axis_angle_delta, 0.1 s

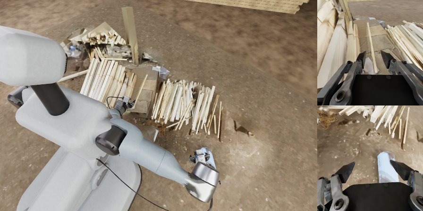R 264 -585 115, 58 16 -80, 51 -84 20, 101. L 454 59 171, 85 4 -53, 4 -100 0, 44. Camera -112 -439 1290, 46 21 -86, 41 -91 0

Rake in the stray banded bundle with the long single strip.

right position: -1.3 -3.6 0.2; rotation: -0.57 0.80 -0.21 2.6; gripper: 10.1
left position: -1.3 -0.6 -2.6; rotation: 0.29 -0.89 0.35 5.4; gripper: 4.3
